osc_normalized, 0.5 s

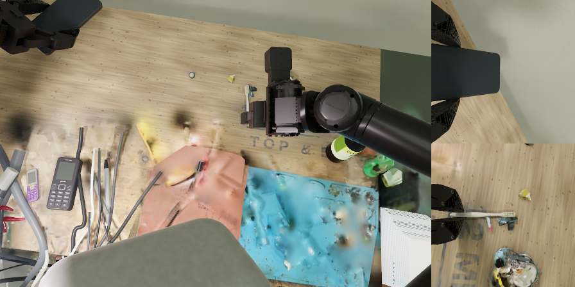R 456 -243 13, 28 2 -96, 1 -100 -2, 6. L 635 180 130, 59 -52 -62, -67 -75 0, 77. Camera 149 0 850, 28 -17 -95, -5 -98 17

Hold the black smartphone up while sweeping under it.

[0.010, -0.146, -0.018, -0.004, 0.003, 0.011, 1.00, 0.000, 0.000, 0.000, 0.000, 0.000, 0.000, -0.30]
